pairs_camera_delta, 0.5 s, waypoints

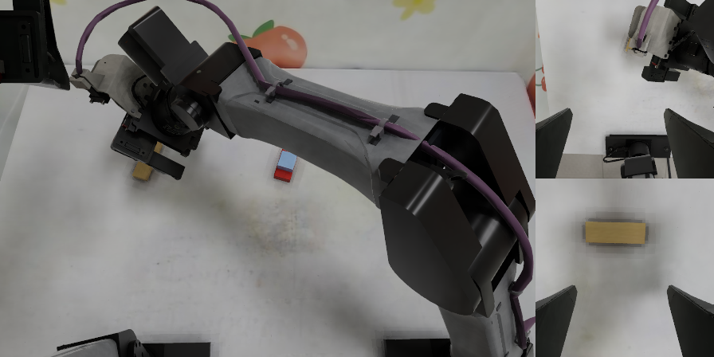R -156 -55 593, -60 15 79, 26 -89 37, 87. L -235 -96 343, -2 -16 99, 100 0 2, 87. Camera 614, 1 -36 -93

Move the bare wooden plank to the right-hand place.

R: position x=-42 y=-1 z=+11 rotation rx=+0.2 ry=+0.7 rz=+1.8 grip=+1 | L: rotation rx=+0.1 ry=+0.0 rz=+0.0 grip=+1
